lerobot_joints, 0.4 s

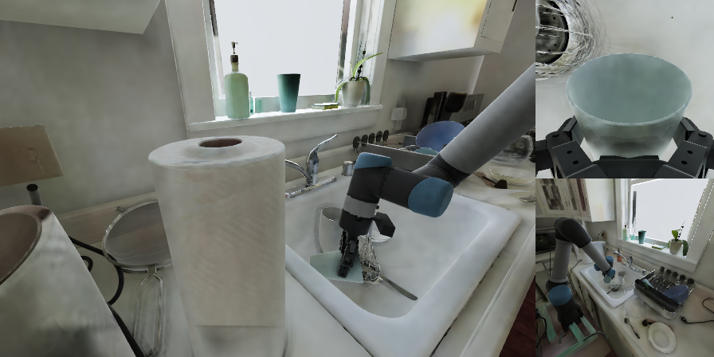R joints -180 -65 126 -152 -76 144, 469 195 82, 1 24 -97, -59 78 19, 76. Camera 210 612 521, 76 -53 -38, -58 -82 -2
{"j1.pos": -179.8, "j2.pos": -64.9, "j3.pos": 126.4, "j4.pos": -152.2, "j5.pos": -76.2, "j6.pos": 143.9, "grip.pos": 90}

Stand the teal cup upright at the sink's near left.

{"j1.pos": -182.3, "j2.pos": -66.2, "j3.pos": 122.1, "j4.pos": -136.1, "j5.pos": -72.6, "j6.pos": 156.0, "grip.pos": 43}
